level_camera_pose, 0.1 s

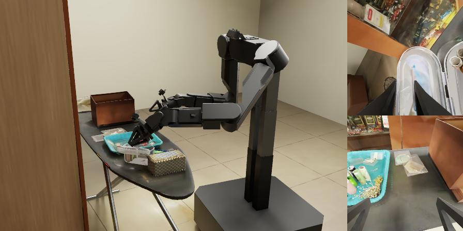R -113 716 2008, -88 36 -30, -32 2 95, 99. L -187 694 1545, -76 58 -30, 19 64 75, 26. Camera 823, 0 34 94, 100 0 0
R472679752412536470468502595099 L453674636424558470519564575026

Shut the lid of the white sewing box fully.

L452671635423557470518564574026
